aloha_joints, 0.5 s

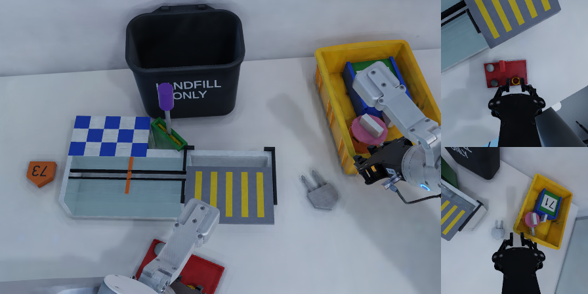R joints 89 60 -102 -94 85 42 -9, 555 -263 106, 56 16 -81, 50 -85 18, 20. L joints -86 33 106 -115 -128 25 59, 384 23 43, 38 -21 -90, -49 -87 0, 28. Camera 203 -19 744, 51 -2 -86, -4 -100 0
[-1.497, 0.570, 1.852, -2.012, -2.240, 0.428, 1.022, 0.40, 1.561, 1.053, -1.782, -1.649, 1.480, 0.733, -0.153, 0.29]

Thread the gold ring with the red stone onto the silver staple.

[-1.472, 0.557, 1.868, -1.991, -2.210, 0.418, 1.005, 0.41, 1.406, 1.182, -1.787, -1.836, 1.491, 0.396, -0.267, 0.31]
